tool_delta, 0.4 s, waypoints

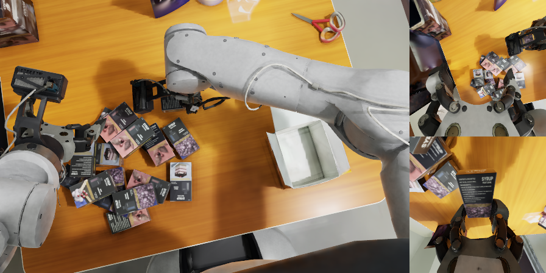R -34 800 236, -3 100 1, -10 -2 99, 55. L -245 615 148, -3 75 66, 98 16 -14, 112. Camera 881, 0 98 18, 100 0 0

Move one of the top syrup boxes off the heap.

R492507561502498504486 L433547502487472546486
